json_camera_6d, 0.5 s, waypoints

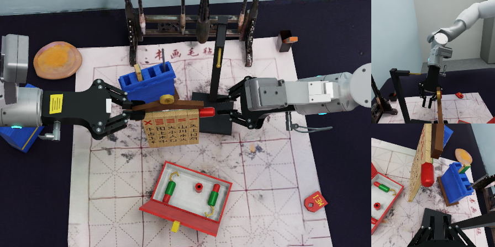R 68 -30 749, -79 8 61, -7 -100 3, 12. L -72 -20 638, 97 2 23, 8 91 -41, 8. Camera 808, 0 -41 -91
{"right": {"position": [0.068, -0.030, 0.749], "rotation": [-0.614, 0.017, -0.789, -0.072, -0.997, 0.034], "gripper": 0.012}, "left": {"position": [-0.072, -0.020, 0.638], "rotation": [0.220, -0.412, -0.884, 0.076, 0.911, -0.406], "gripper": 0.008}}

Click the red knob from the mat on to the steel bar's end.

{"right": {"position": [0.074, -0.024, 0.820], "rotation": [-0.561, 0.150, -0.814, -0.046, -0.987, -0.151], "gripper": 0.000}, "left": {"position": [-0.036, -0.033, 0.640], "rotation": [0.231, -0.414, -0.881, 0.048, 0.909, -0.415], "gripper": 0.000}}
